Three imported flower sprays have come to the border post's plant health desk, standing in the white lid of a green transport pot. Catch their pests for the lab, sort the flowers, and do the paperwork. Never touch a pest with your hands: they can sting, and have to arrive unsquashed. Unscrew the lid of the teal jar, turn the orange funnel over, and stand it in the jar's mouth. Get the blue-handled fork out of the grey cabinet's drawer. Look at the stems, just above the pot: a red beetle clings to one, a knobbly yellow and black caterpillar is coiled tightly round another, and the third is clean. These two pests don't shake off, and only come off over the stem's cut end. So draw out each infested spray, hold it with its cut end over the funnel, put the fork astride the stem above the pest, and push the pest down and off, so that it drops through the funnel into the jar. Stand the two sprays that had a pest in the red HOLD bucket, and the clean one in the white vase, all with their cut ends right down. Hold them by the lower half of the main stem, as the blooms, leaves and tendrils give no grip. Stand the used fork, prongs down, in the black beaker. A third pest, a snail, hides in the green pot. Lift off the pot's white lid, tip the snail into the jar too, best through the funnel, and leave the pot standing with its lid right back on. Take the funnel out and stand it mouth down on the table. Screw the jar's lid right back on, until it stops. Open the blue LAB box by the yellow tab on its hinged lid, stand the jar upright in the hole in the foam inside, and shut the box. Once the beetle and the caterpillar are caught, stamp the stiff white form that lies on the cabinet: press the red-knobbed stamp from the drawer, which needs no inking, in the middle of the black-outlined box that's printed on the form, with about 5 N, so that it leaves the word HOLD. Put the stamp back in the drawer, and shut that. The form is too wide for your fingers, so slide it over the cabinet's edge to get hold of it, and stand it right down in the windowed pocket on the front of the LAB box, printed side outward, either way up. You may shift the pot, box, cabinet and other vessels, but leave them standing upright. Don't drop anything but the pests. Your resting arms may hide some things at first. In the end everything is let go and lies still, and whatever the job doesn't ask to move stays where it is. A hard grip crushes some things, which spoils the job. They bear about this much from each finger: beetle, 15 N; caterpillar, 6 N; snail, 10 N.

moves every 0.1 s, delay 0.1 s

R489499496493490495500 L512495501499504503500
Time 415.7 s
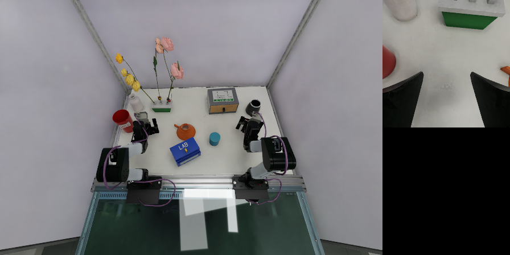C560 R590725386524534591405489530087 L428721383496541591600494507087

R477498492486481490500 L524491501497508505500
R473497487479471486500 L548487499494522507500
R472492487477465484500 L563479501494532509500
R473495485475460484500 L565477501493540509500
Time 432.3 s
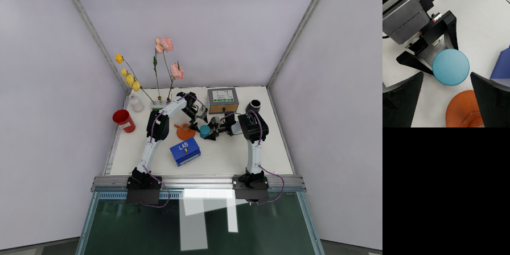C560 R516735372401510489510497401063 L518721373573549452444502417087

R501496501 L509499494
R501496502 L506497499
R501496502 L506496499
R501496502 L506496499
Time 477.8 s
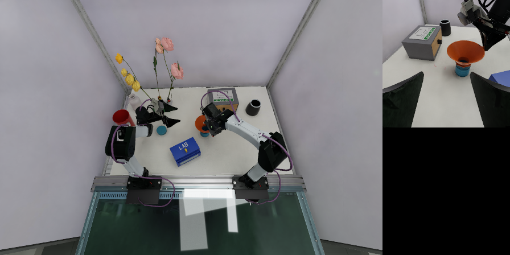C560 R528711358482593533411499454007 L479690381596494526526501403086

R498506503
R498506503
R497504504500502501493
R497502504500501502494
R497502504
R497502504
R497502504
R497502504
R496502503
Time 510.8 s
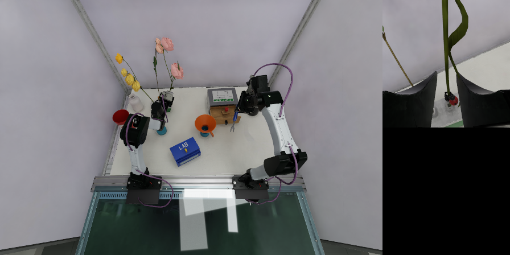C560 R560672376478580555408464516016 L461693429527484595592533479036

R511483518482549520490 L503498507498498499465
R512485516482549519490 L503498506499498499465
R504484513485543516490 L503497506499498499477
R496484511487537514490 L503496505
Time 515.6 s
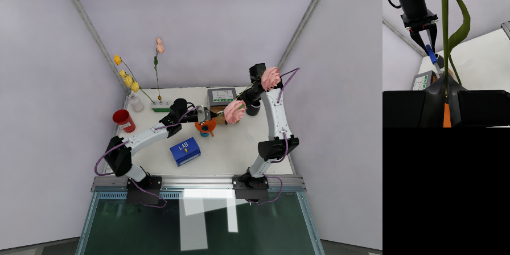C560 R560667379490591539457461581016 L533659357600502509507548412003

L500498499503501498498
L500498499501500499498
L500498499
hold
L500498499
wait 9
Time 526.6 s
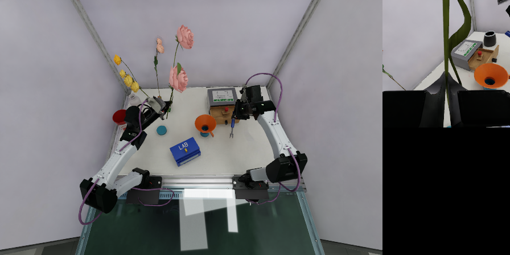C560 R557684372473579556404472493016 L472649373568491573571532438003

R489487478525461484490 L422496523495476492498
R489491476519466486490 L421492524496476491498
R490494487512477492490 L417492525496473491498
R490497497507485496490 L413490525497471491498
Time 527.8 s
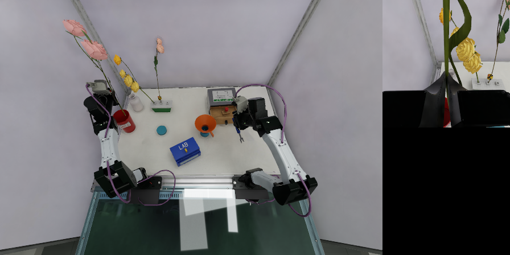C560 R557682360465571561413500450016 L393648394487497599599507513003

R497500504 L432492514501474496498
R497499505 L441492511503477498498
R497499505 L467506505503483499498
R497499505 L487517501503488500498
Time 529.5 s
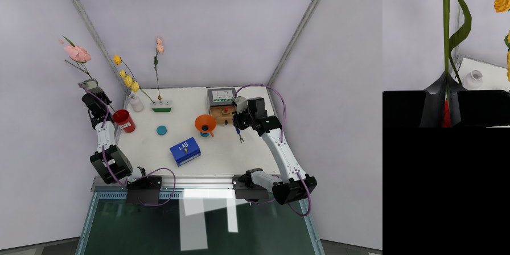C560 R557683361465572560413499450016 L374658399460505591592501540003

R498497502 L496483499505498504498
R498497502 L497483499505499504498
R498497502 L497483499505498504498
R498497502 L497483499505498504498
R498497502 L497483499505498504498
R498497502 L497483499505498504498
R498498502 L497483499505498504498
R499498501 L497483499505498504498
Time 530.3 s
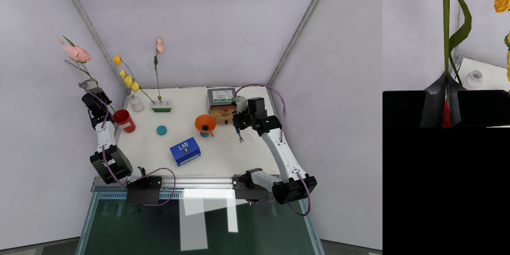C560 R556682361464571560413499450016 L374658399460505591592501540003

R499498501 L497483499505498504498
L497483499505498504498
L497484499505499504498
L497486499504499504498
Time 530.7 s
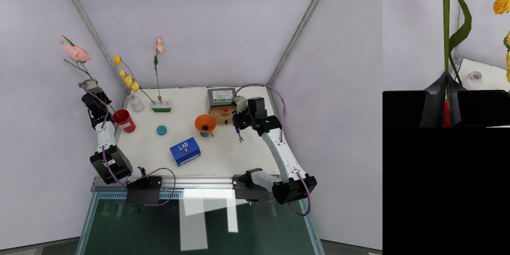C560 R556682361464571560414499450016 L374657399460504591592501540003

L497488499504499503498
L498489500503499503498
L498489500503499503498
L498489500503499503498
L498489500503499503498
L498489500503499503498
L498489500503499503498
L498490500503499503498
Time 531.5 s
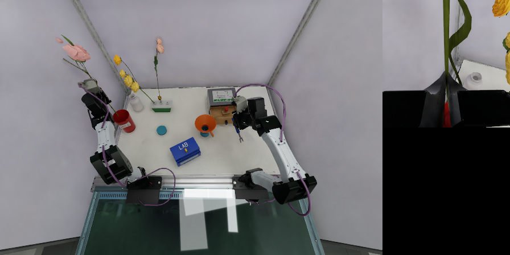C560 R556682361464571560414499450016 L374656399460503592592501540003

L498492500502499502498
L499493499
L499495499
L499495499
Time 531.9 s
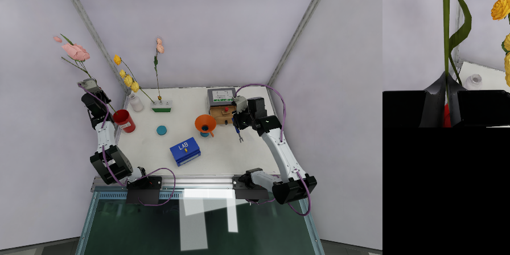C560 R556682361464571560414499450016 L374655399460501591591501540003

L498496499
L498497499
L498496499
L499497500
L499497500
L499496500
L498497499
L498497499
L496500498501499503498
L494504497501498504498
L493510496500497504498
L492518494499496502498
L496521496499497501498
L501522498
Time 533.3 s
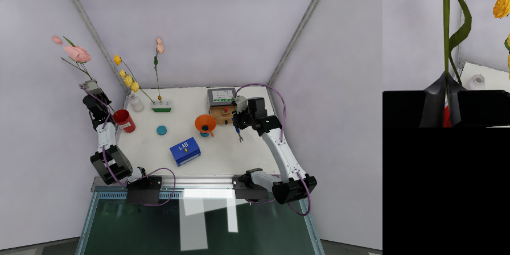C560 R556682361464571561414499450016 L373657398458499591591503542003

L502531499499499500498
L503541500
L503546498
L504547499
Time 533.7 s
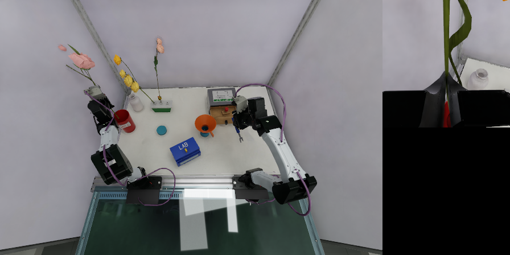C560 R556682361464571561414499450016 L373666397457500590590503543003

L503545499
L503545500
L503546499
L503546499
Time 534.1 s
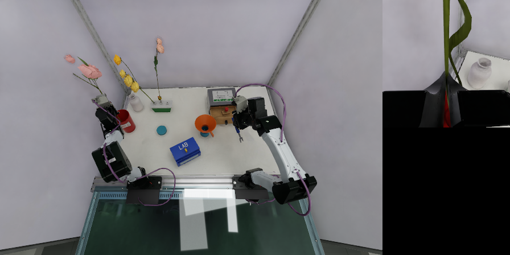C560 R556682361464571561414499450016 L375679395457500590590503543003

L503543498
L503540498
L503530499
L502522500
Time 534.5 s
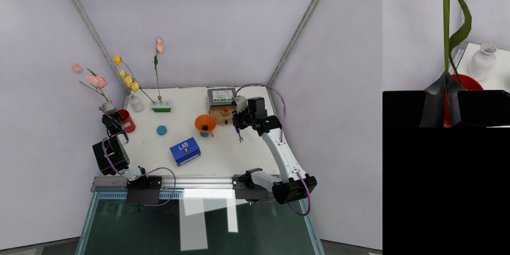C560 R556682361464571561414499450016 L376693394457501590590503543003

L502513500
L501514500
L501515499497500499533
L501515500496500499533
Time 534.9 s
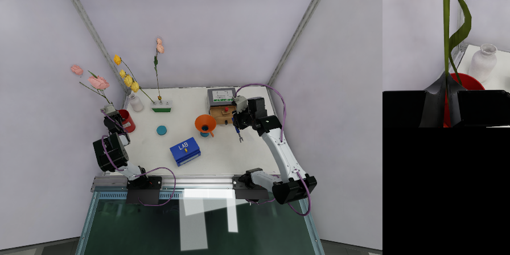C560 R556682361464571561414499450016 L376693394457497590590503543005

L501517500495500498527
L501517500495500498500
L501517500495500498500
L501517500495500498500
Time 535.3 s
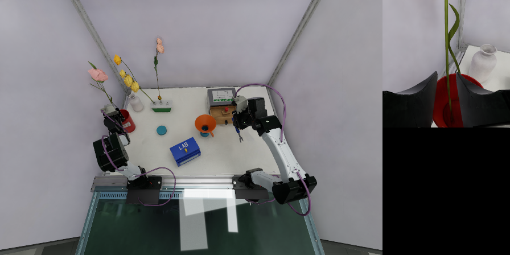C560 R556682361464571561414499450016 L376693394457496590590504543035

L501517500495500498500
L506516489494501498500
L512515478493503497500
L517512467494503497500
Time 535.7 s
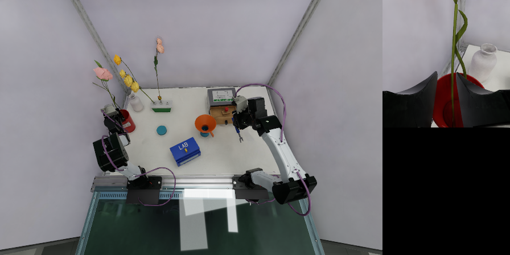C560 R556682361464571561414499450016 L377694393457498590590504543035

L519500462497502498500
L515493460499503499500
L510497457498503499500
L519504473495504498500
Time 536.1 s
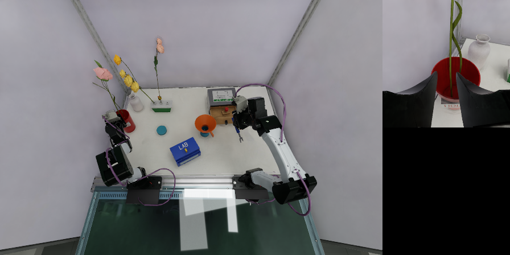C560 R556682361464571561414499450016 L382692381458499591591504542035

L532508491493505497500
L545507522492510497500
L547507540491511497500
L544504551491511498500
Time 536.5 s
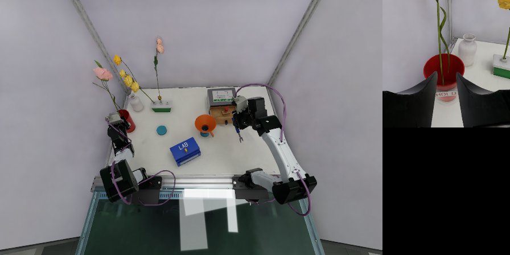C560 R556682361464571561414499450016 L393690380466500594594504534035

L543498557492510499500
L548496556493511500500
L552497553493512500500
L556497548493513501500
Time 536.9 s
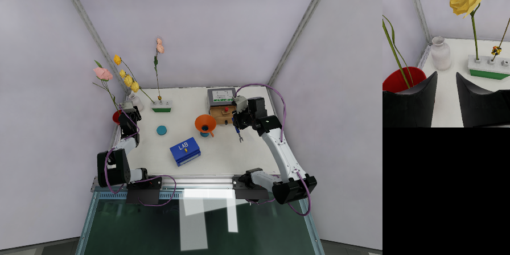C560 R556682361464571561414499450016 L411690397482507598598505518035

L559497545492514501500
L560497540492513501500
L559497538492513502500
L549502538492512501500
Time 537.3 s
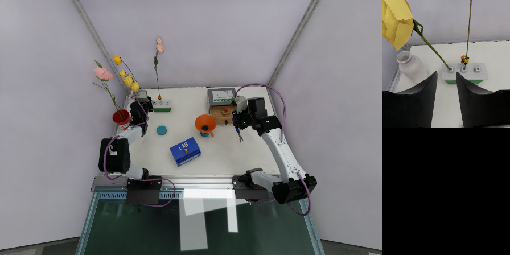C560 R556682361464571561414499450016 L431688411498512599600506501035

L539507539493513501500
L516507539496508501500
L499505537499505501500
L495501524
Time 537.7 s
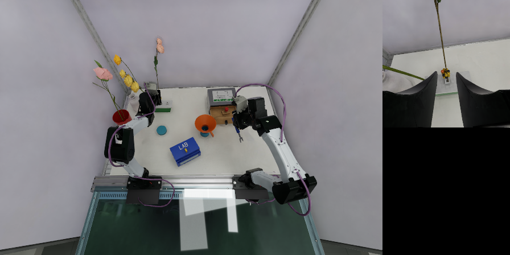C560 R556682361464571561414499450016 L443689423508516598599507491035

L494496515
L498493507
L501492506
L502497501500501498500
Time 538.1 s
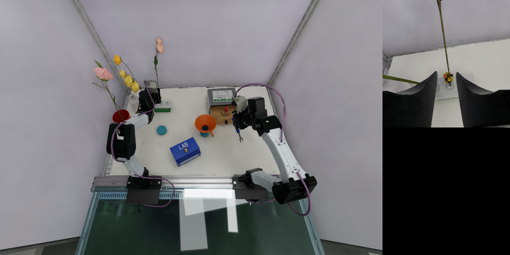C560 R556682361464571561414499450016 L441690426508517598599508490035

L502501496499500497500
L502501496
L501501497
L500501497
L500501497
L500500497
L500500497
L500500497
L500500497
L500500497
L500500497
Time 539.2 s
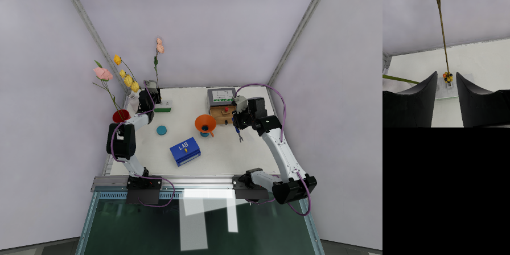C560 R556682361464571561414499450016 L441691426509517598599507490035

L500499498
L500498498
L500497499
L500497499
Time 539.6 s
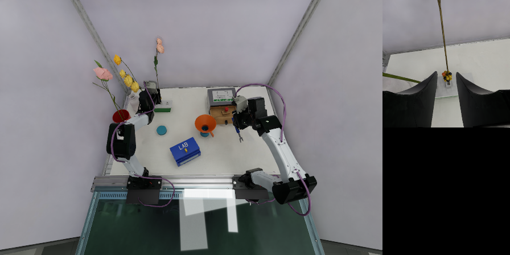C560 R556682361464571561414499450016 L441691426509518598599505490035

R504491510496509504490 L498495510497500500500
R507482521492518508490 L496494521493499499500
R509479526485529514490 L497493530491498498500
R511485523479535517490 L498495536491498498500
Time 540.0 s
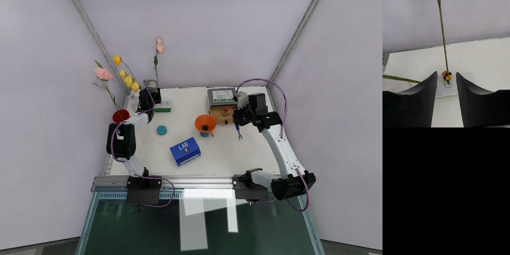C560 R556677366465570562410494457016 L442689428508520598599505490035

R512493514475539519490 L498512532489498499500
R513496509473541520490 L497524527488499499500
R514497508473543519490 L497526525490499500500
R515496508473544519490 L496521525493499500500
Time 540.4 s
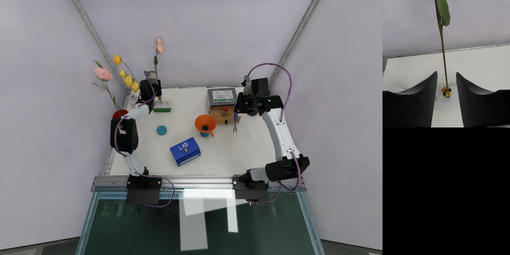C560 R558671376471575560405470492016 L443688437508525596600502491035

R516497509473545519490 L496512519497499500500
R517497509473545518490 L496506513
R518498508474545517490 L496503508499499500465
R518498507475545516490 L496502508500499500465
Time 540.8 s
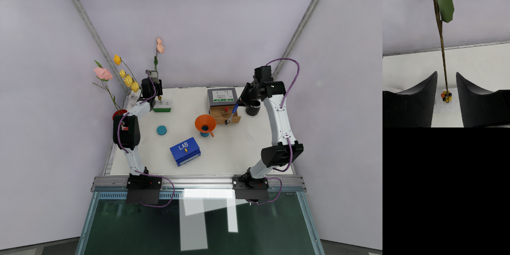C560 R561666384478581555418454535016 L443692440508529595600502491029

R509498501477539513490 L496501508500499500478
R500497498479534511490 L496501508
R491503487484524507490 L499502506501500500500
R488510477488517504490 L501503504
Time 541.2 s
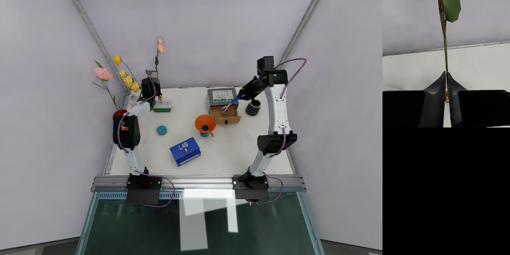C560 R563661390483585550444450566016 L443692440508530595600502491004

R490514474490510501490 L501503504
R497508478493507499490 L501503504
R504498487498505498490 L500503504
R506500490499504497490 L500503504
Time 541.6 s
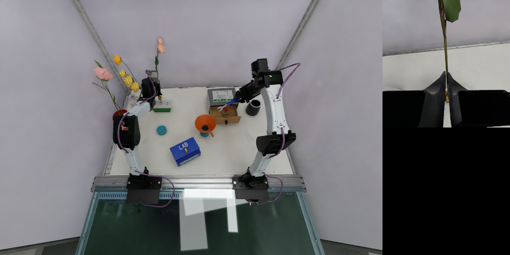C560 R559665387484589543453454575016 L443692440508530595600502491004

R505500490499503497490 L500503504
R505500489499502497490 L501503504
R506502486496501497490 L499486505503501500497
R508505482494500497490 L497468505504502499497
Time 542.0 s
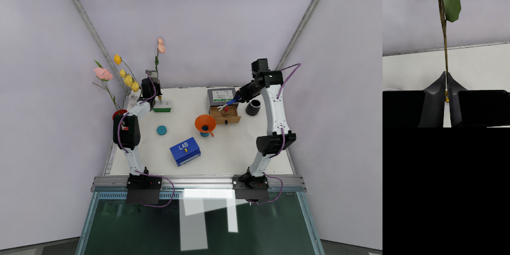C560 R559664387484588544454454576016 L443692440508529595600501491004

R507505482494500497490 L497459503504502499497
R507505483495500497490 L497450502505502498497
R505504484495500497490 L496445500506501498497
R505504484496500497490 L496443497506501498497
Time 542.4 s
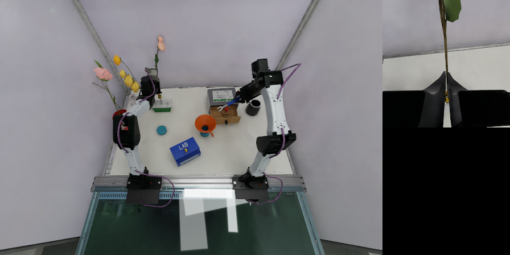C560 R559665386484589543454455576016 L443688441509529595600501491004

R505504484496500497490 L496438494507501498497
R505504484496500497490 L497433492508501498497
R505503485496500497490 L496429491508501498497
R505503485496500498490 L496429491507501499497
